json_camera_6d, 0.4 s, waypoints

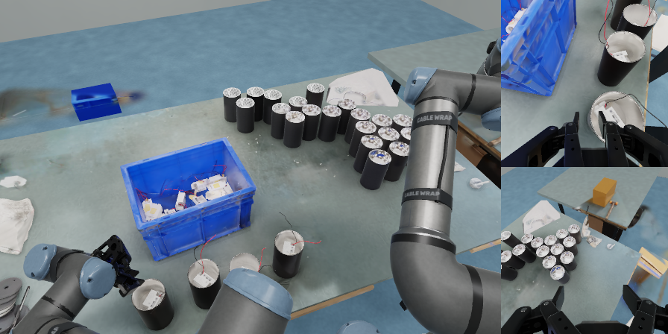R 601 -166 908, 31 22 92, 81 45 -38, 88. L -328 321 978, 39 39 83, 61 57 -55, 33. Camera 1103, 0 -70 -71
{"right": {"position": [0.601, -0.166, 0.908], "rotation": [0.498, -0.866, 0.036, 0.808, 0.449, -0.381], "gripper": 0.088}, "left": {"position": [-0.328, 0.321, 0.978], "rotation": [0.689, -0.725, 0.019, 0.611, 0.566, -0.552], "gripper": 0.033}}

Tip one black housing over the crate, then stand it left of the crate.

{"right": {"position": [0.601, -0.166, 0.909], "rotation": [0.498, -0.866, 0.037, 0.809, 0.448, -0.381], "gripper": 0.088}, "left": {"position": [-0.321, 0.341, 1.005], "rotation": [0.685, -0.728, 0.016, 0.613, 0.564, -0.553], "gripper": 0.000}}
